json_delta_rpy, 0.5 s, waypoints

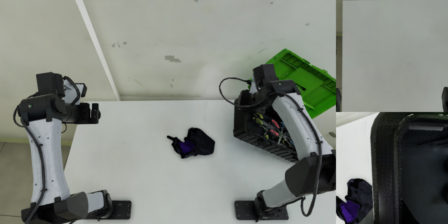R 363 -246 209, 36 17 -92, -20 -95 -25, 12. L 274 350 302, 46 -2 -89, -1 -100 2, 98. Camera -98 35 918, 53 3 -85, 1 -100 -3

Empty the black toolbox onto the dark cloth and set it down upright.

{"right": {"position": {"x": -9.9, "y": 57.5, "z": 150.4}, "rotation": {"roll": 17.3, "pitch": -7.8, "yaw": -5.8}, "grip": 0.00}}
